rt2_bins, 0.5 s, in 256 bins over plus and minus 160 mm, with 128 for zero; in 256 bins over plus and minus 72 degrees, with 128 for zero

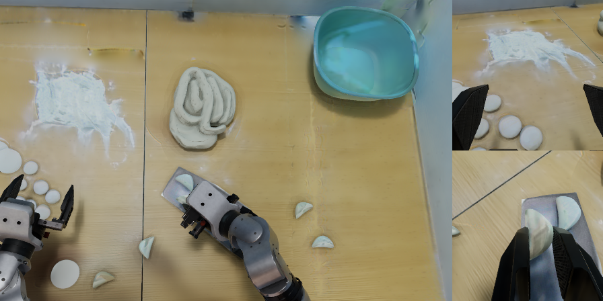R 266 -29 48, 45 57 -69, 77 -63 -2, 16. L 297 221 79, 92 -22 -32, -23 -97 1, 82. Camera 168 24 839, 24 -15 -96, -4 -99 15

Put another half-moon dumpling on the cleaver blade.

0 138 141 109 128 128 128 212 128 128 128 128 128 128 0
